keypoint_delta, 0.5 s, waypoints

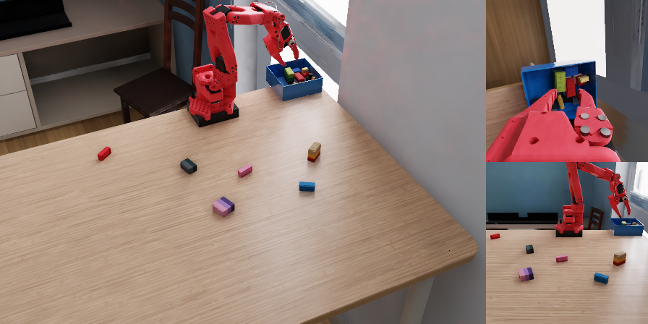R 112 787 1325, 30 92 24, 90 -36 27, 26. Camera 857, 0 64 77, 100 0 0

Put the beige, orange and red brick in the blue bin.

R546489349455507459470526414
